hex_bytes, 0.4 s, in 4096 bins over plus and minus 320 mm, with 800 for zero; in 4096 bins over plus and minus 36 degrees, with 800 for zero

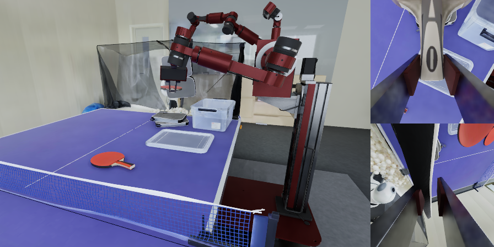R -55 -56 1683, -48 87 -9, -40 -31 -86, 15. L -81 159 1273, -9 93 35, 99 5 12, 30. Camera 482, 0 29 96, 100 0 0

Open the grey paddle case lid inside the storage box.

9037F9800967923AE1FFF800800800800800800FFF
